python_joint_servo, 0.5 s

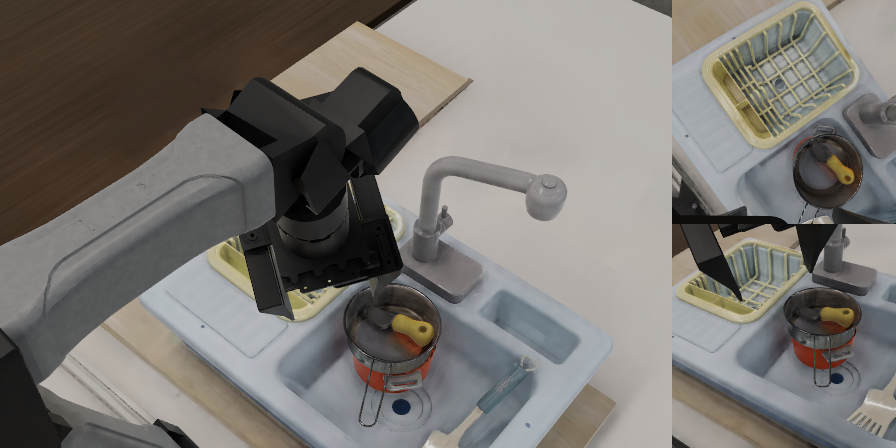R joints -2 66 64 -70 -15 -56, 215 1 181, 32 25 -91, 81 -57 13, 74. Camera -127 -309 812, 49 44 -75, 67 -75 0
arm.servo_j([-0.041, 1.145, 1.123, -1.215, -0.268, -0.985])
arm.gripper.move(0.074)

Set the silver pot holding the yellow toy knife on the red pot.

arm.servo_j([-0.039, 1.135, 1.145, -1.214, -0.268, -0.983])
